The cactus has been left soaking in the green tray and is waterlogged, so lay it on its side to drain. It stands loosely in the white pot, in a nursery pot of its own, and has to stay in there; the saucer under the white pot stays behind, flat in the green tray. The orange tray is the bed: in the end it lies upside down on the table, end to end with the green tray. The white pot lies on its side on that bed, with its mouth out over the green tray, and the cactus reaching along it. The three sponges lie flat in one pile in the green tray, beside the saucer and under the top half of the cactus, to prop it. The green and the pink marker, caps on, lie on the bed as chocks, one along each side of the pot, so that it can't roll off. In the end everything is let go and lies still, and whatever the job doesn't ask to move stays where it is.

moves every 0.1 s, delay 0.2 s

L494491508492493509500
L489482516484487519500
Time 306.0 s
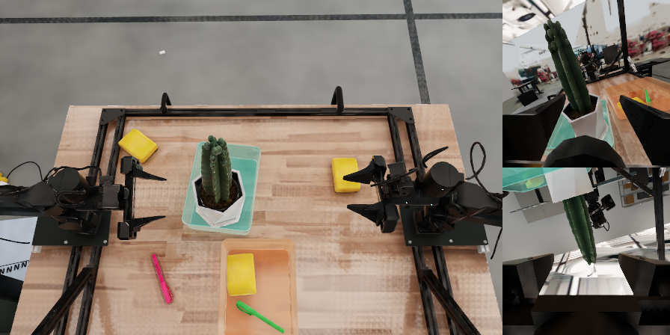C563 R545698338400503505494475403080 L442695334600503500499531405080

L486477521479483523500
L486478520479484523500
L485478521480484523500
L485479521480483523500
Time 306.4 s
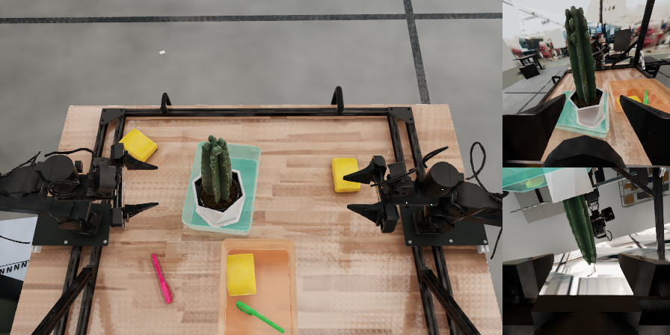C563 R545698338400503505494475403080 L437686342593533516513509401080

L485479519480484523500
L484479519480484523500
L484478518480484523500
L484479518479483524500
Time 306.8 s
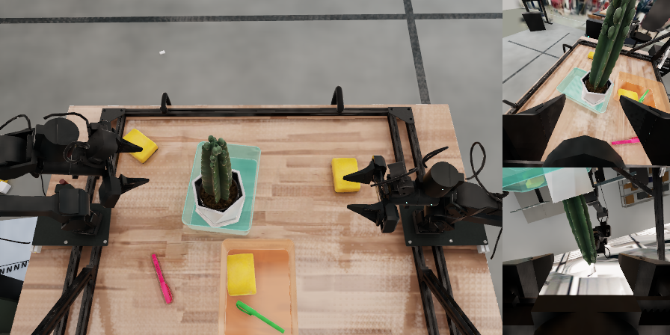C563 R545698338400503505494475403080 L431677350573565521536490407080

L487483514484487519500
L490487510488490514500
L496494505494495507500
L498498502498498502500
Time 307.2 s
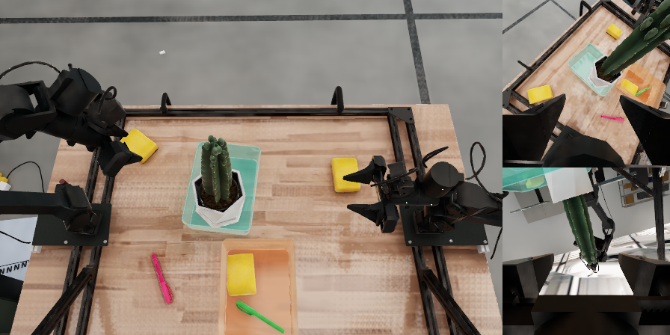C563 R545698338400503505494475403080 L427671356547587514556482419080

hold
hold
hold
hold
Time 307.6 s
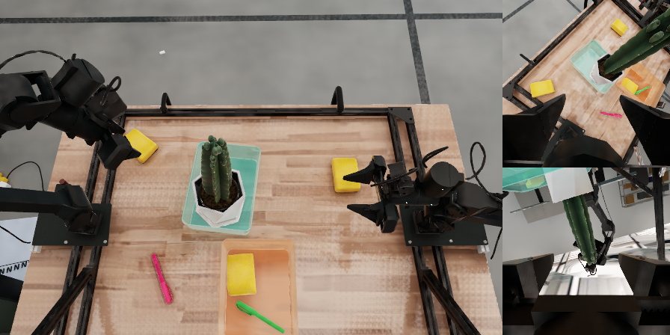C563 R545698338400503505494475403080 L426670357546588513558482421080

R486508483494494489460 L497519510498484506500
R473515465489487479460 L493537521496467511500
R466516457487487475468 L492547527497457514500
R466519458488489473488 L492546527499457513500
R467521457491492472500 L492545526502458511500
